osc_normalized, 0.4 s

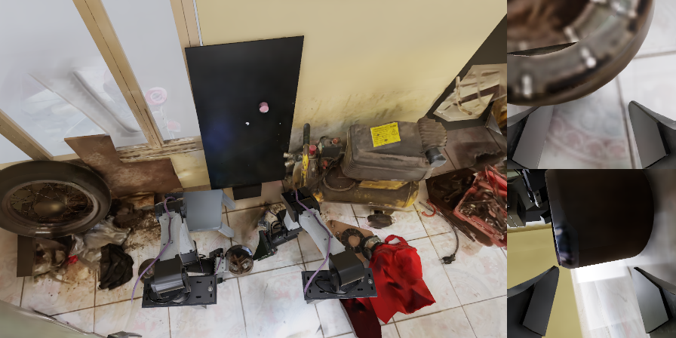R 168 -9 69, -29 91 -28, 15 -24 -96, 86. L 130 138 19, -1 -82 -57, -100 1 0, 87. Camera -112 34 1413, 46 -3 -89, -4 -100 1

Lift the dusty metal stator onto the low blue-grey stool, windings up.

[0.000, 0.000, 0.000, 0.000, 0.000, 0.000, -0.99, -0.008, -0.072, 0.077, -0.133, 0.023, 0.028, -1.00]
